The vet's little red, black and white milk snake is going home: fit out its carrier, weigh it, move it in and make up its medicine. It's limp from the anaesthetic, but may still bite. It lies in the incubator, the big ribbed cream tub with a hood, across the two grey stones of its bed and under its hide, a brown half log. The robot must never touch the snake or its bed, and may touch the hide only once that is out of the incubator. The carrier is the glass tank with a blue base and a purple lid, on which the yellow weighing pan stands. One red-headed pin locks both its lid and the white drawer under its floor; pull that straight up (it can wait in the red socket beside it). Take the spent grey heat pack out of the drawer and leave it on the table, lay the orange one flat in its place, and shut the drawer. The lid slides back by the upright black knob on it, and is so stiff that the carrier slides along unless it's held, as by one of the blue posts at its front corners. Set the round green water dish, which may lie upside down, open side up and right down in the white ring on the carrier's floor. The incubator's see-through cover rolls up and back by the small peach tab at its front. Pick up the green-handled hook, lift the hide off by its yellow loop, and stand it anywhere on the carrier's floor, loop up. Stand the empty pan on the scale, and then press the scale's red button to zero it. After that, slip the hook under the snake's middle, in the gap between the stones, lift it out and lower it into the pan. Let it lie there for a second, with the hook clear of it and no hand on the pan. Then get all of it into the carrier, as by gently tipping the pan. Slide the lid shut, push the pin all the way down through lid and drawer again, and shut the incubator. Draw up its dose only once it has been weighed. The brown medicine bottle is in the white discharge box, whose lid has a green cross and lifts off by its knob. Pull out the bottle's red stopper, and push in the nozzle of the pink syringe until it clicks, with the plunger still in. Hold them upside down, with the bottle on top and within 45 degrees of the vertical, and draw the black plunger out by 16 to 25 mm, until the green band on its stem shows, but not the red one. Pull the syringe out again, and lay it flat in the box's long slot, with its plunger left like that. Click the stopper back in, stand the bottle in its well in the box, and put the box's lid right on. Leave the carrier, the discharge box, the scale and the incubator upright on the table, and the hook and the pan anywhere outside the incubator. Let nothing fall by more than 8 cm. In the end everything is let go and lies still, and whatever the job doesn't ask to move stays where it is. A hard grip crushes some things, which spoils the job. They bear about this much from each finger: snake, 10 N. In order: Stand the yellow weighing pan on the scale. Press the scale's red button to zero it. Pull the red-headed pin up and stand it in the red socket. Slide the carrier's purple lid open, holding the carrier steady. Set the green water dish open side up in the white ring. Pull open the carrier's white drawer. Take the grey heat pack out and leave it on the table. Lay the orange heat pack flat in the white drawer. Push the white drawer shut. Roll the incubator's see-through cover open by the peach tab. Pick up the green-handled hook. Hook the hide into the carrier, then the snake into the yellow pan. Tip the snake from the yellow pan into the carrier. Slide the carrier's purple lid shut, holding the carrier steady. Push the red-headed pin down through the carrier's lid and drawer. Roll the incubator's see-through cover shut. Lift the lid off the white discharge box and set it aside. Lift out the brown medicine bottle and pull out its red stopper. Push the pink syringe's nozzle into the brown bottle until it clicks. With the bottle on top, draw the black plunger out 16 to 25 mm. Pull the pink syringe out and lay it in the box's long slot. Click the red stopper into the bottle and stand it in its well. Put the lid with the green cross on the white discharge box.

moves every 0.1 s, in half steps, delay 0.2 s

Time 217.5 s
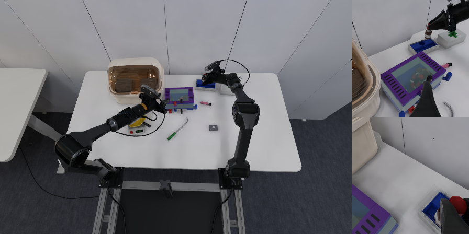C562 R534728443448559562578504562017 L480698383561540568576493436051

R457396385501502506490 L544410419538526475495
R457400380498502506490 L531424432532518478495
R458404379498502506490 L517448456523510484500
R457406377498502506490 L508464474515506488500
R457408377498504506490 L502480489507504493500
